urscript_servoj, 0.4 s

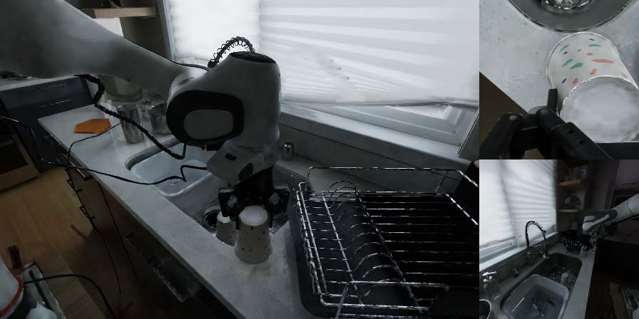R joints 16 2 -55 -120 2 123 97, 434 -340 127, 0 0 -100, 68 -73 0, 67. Camera 126 -572 537, 64 55 -53, 64 -77 -3
servoj([0.2798, 0.0271, -0.9535, -2.1020, 0.0380, 2.1385, 1.6926])
rq_move(61)

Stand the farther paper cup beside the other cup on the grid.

servoj([0.3056, 0.0590, -0.9359, -2.0738, 0.0642, 2.1316, 1.7210])
